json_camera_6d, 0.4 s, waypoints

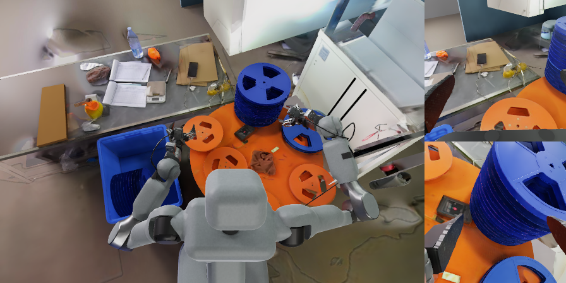R 379 -155 1331, -42 -31 85, 56 -83 -2, 85. L -145 -96 1283, 16 -72 67, 99 14 -8, 100. Camera 1463, -1 -46 -89
{"right": {"position": [0.379, -0.155, 1.331], "rotation": [-0.710, -0.470, -0.524, 0.562, -0.827, -0.018], "gripper": 0.085}, "left": {"position": [-0.145, -0.096, 1.283], "rotation": [0.032, -0.676, -0.737, 0.987, 0.136, -0.082], "gripper": 0.100}}

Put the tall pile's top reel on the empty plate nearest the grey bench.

{"right": {"position": [0.376, -0.198, 1.370], "rotation": [-0.927, -0.168, -0.335, 0.173, -0.985, 0.014], "gripper": 0.072}, "left": {"position": [-0.145, -0.096, 1.283], "rotation": [0.032, -0.676, -0.737, 0.987, 0.136, -0.082], "gripper": 0.100}}
